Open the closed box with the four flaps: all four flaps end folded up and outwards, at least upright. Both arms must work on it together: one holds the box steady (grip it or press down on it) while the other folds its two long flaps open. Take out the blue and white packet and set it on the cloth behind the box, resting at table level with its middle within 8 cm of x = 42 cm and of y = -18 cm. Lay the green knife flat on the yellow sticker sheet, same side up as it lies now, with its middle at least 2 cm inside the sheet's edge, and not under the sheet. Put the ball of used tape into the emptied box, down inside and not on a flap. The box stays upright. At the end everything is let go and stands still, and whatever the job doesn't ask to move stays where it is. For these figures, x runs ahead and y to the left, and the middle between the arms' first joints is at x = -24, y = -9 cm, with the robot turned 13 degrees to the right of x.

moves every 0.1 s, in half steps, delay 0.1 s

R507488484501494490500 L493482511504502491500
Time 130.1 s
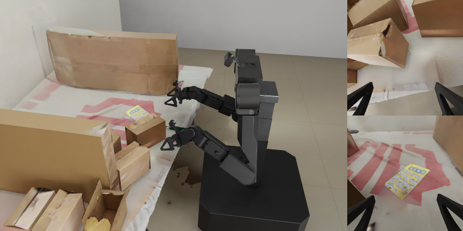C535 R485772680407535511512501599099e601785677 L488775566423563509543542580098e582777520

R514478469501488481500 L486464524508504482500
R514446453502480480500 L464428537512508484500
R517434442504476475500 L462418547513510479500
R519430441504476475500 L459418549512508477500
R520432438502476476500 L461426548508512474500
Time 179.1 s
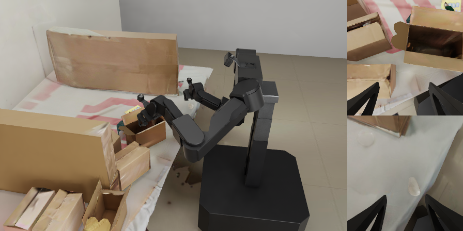C535 R524790709480580556594500533061e597786668 L463744580460585535565500576078e521706496

R499496514501506502500e487500485
R492494507e488500486
R496498500
R492494502
R493494504
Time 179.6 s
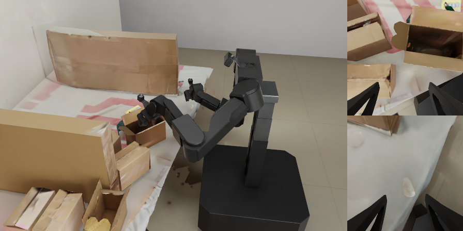C535 R525791711484581557596499529061e597787664 L463744580460585535565500576078e521706496

R495496503
hold
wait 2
R501520509498492501500
R504538519498484501500
R516548532504482495500e551496528
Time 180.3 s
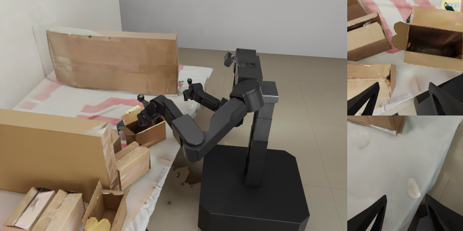C535 R523793712477581554594504533061e598787665 L463744580460585535565500576078e521706496

R522554531503482494500e555494528
R518554515500492496500
R517550513503498494500
R510542506
R511532503
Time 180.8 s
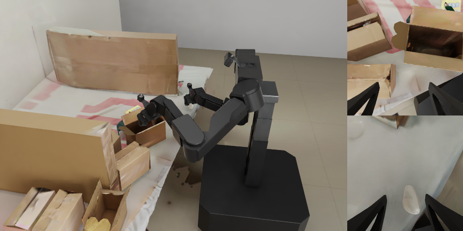C535 R523804716474580553591502541061e604786669 L463744580460585535565500576078e521706496

R513520502500500496495
R513512502501500497495
R513508502501500497492
R512508500501500497492
R510506501501500497492
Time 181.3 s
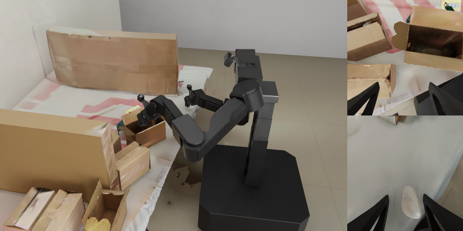C535 R524806716474580554591501542050e605786669 L463744580460585535565500576078e521706496

R510508501499500498492
R508504502501500497492
R505502501501500497492
R502500503502500499492
R501500502500500500492
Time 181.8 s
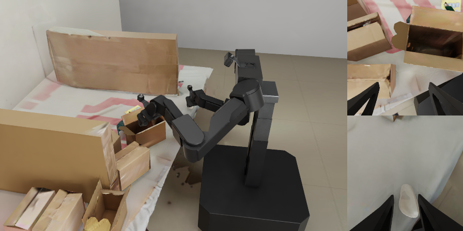C535 R525807716475581553591501541035e606786669 L463744580460585535565500576078e521706496

R500500500500500500492
R501500502500500500492
R500500500500500500492
R501500502500500500492
R500500500500500500492
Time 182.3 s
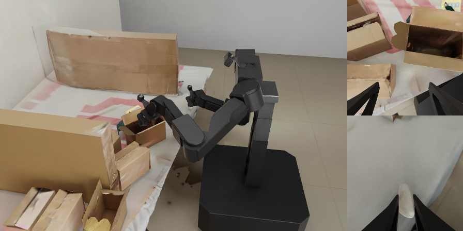C535 R525807716475581553591501541019e606786669 L463744580460585535565500576078e521706496

R500500500500500500492
R500500500500500500493
R498498501500500500494
R500500500500500500495
R498498501500500500495
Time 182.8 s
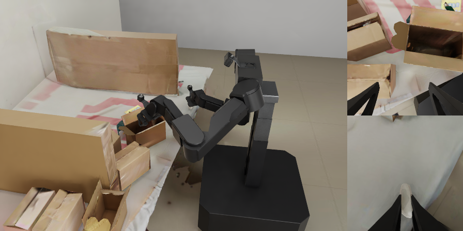C535 R525807716475581554591501541014e606786669 L463744580460585535565500576078e521706496

R497480499500500500506
R492460498
R478434490503490505500
R464414481505482509500
R455402466506470510500
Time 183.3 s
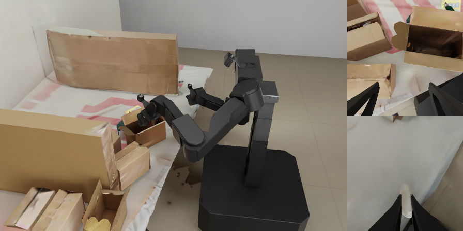C535 R525802714477582552590498544014e605786671 L463744580460585535565500576078e521706496

R448404454505460513500
R447404443506450515500
R446406434505444513500e483498523
R446404434506442515500e473498525
R447404431503446517500
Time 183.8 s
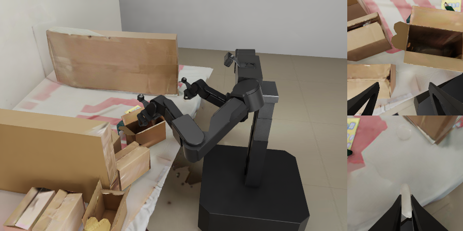C535 R514783701454579539564499577014e603785679 L463744580460585535565500576078e521706496

R448408433506446510500
R442416432508444514500
R462446457502470512500
R489474488504492507500e485500502
R500488500e497502490
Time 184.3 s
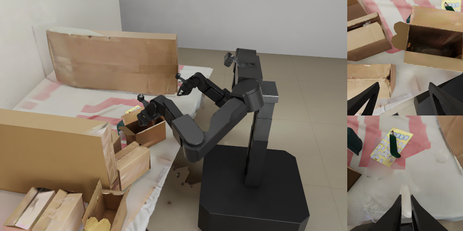C535 R504768687436575519529500596013e595783684 L463744580460585535565500576078e521706496

R499490498
R500490496
R500490496
R498492497
R499496498
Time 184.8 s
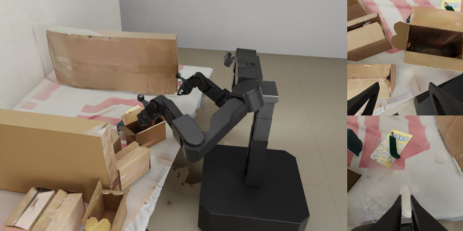C535 R504767687436574520529500596013e594784684 L463744580460585535565500576078e521706496

hold
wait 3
R489492485501490502500
R479486471500480504500
R464476454500470507500
R460474447504466507500
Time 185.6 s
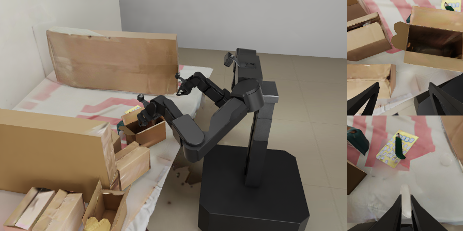C535 R502766683433573513521501598013e592783684 L463744580460585535565500576078e521706496

R457474444504464507500
R457478444503464505500e452478548
R456484447504466500500e442474552
R456488447509466495500
R469496467504480495500
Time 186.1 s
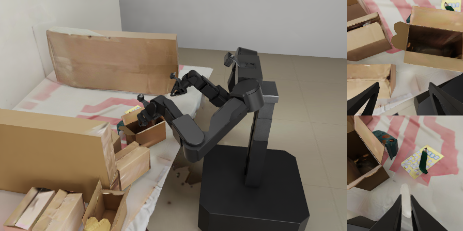C535 R491758666428569491487499599013e579778693 L463744580460585535565500576078e521706496

R470500464504480491500e447468544
R467502450504474486500e424440580
R466496469509480492500
R467498471511480491500
R467508450506474483500e419430548
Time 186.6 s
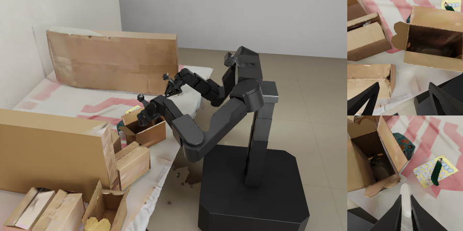C535 R484755657434573481471499596013e565769703 L463744580460585535565500576078e521706496

R467500466509480488500e424426553
R462496482515484489500
R467512459510478481500
R468508465508484486500e437440515
R465500467511486487500e432432509
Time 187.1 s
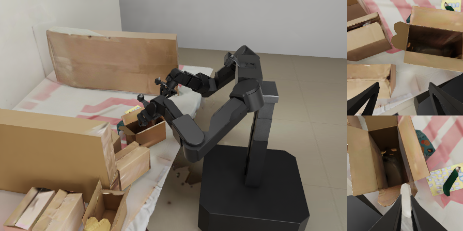C535 R477754645447581473453499588013e548755708 L463744580460585535565500576078e521706496

R468514461515480478500
R456516463518484476500
R460516463518488476500e419404487
R474516478515492482500e442422492
R475516489515496487500
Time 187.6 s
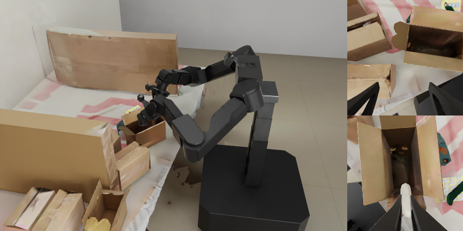C535 R469754633466591476439498579013e529736706 L463744580460585535565500576078e521706496

R481520488512496484500
R484520479510494485500e463450480
R484510488510498490500e467444487
R484506500511500491500
R490510499505500493500
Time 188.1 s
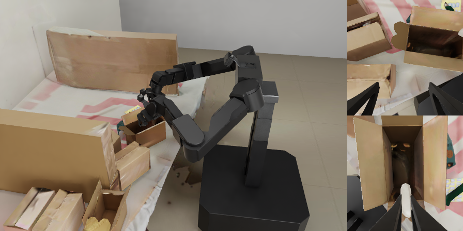C535 R467756629475595481436498577013e522725703 L463744580460585535565500576078e521706496

R493512495505500493500
R491512496507498492500e479448491
R488508491507498492500e473434490
R483502507511500496500
R490506506504502495500
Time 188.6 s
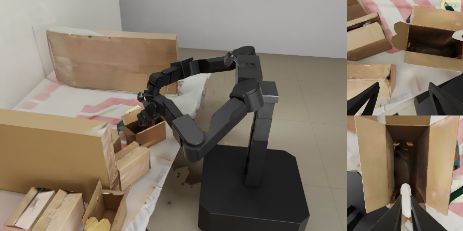C535 R464756627480597484434499575012e517717700 L463744580460585535565500576078e521706496

R496512505e496488498
R500512504e498490501
R496506509
R494502510
R496504509
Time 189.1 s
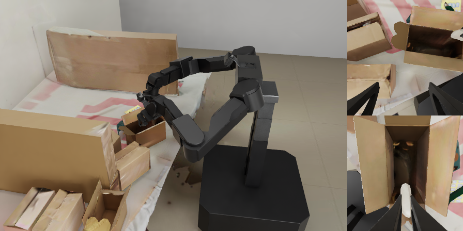C535 R465757626482597485433499574012e517715700 L463744580460585535565500576078e521706496

R498504508
R499502505
R498500504
hold
hold
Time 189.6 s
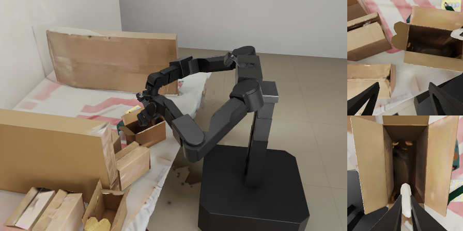C535 R464758627482597485433499575012e516715699 L463744580460585535565500576078e521706496

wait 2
R498530501501500497500
R495560503502500496500
R499564503504500495500
R506578499505500493500e493500483
R504578491503498494500e490496478
R500560500509498495500
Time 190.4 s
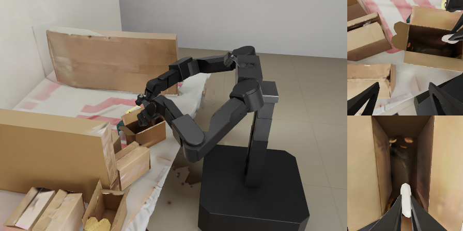C535 R464773628486598487434500575012e516717698 L463744580460585535565500576078e521706496

R497556495
R501570490503498498500
R513574490503498494500e495520475
R511574491503498494500e494520473
R508572493504498495500
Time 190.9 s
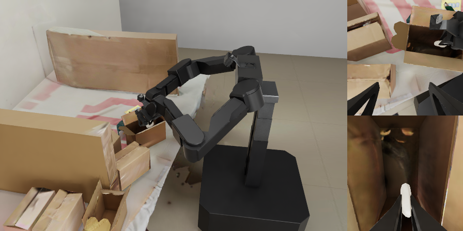C535 R463784628487599489434500575012e515719694 L463744580460585535565500576078e521706496

R502560492
R513562490503498494500
R508556491
R504542491
R509534492
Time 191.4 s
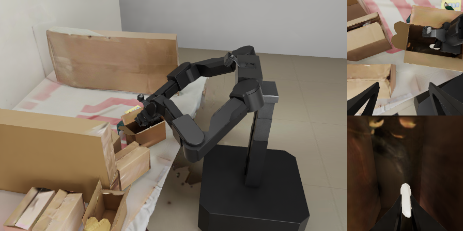C535 R461796628488599491434499575012e515723690 L463744580460585535565500576078e521706496

R511522491500498500528
R513520490499498498528
R516520488500498496517
R517520490
R516520488
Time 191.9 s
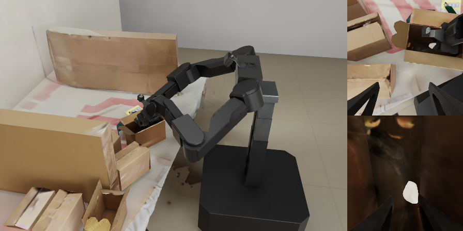C535 R461797629487599491434498575038e515723690 L463744580460585535565500576078e521706496

R516520488
R515520489
R516478491
R515436489
R507396484497496502500
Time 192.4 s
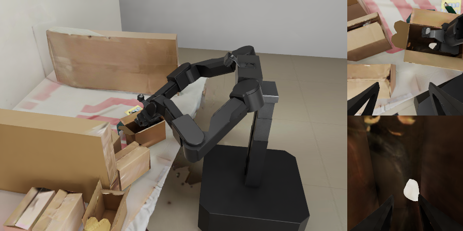C535 R463796629490599493435499576039e515722690 L463744580460585535565500576078e521706496

R491372492495496507500
R490370494493496508500
R497380495493498508500
R499386498492498509500e501428530
R497386506492498509500e503422533
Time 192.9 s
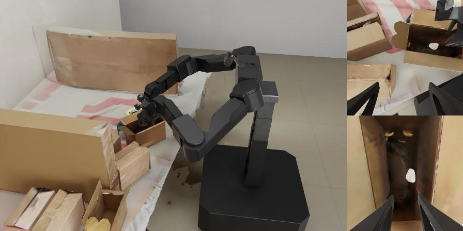C535 R463771627489599489434501576039e514711696 L463744580460585535565500576078e521706496

R487394537496502514500
R490412552491504512500
R489422566488506511500
R484418573489508513500e538442566
R487438542494506510500e524450537
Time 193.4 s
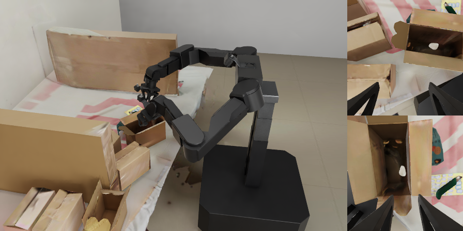C535 R460748640479596481439503579039e519698708 L463744580460585535565500576078e521706496

R495468519504500507500
R507500489
R509504488
R509504488
R509504488
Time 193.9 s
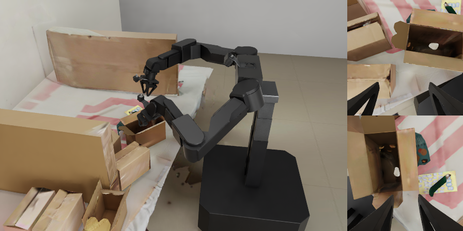C535 R458743644475595483440499580039e521693712 L463744580460585535565500576078e521706496

R506502490
R503500494
hold
hold
hold
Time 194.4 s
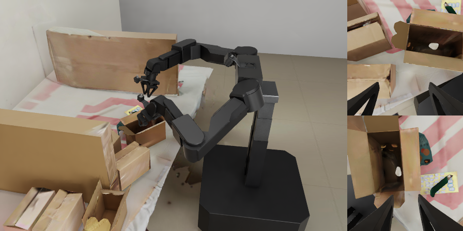C535 R459744642476595482439499579039e522694712 L463744580460585535565500576078e521706496

hold
R492518523492498507495
R486536545486494515495
R486550577485500513492
R482544589485502511500
R478536575485500513500
R473538578484502516500
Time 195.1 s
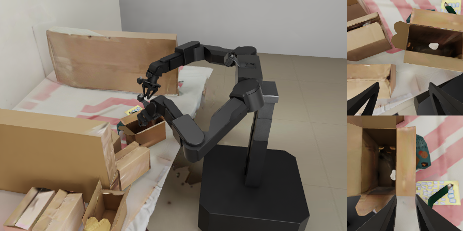C535 R457754651466588467431500572029e529701721 L463744580460585535565500576078e521706496

R476546583485502513500
R474548587486504512500
R472544580486504512500
R470552568486504512500
R465562559487506514500
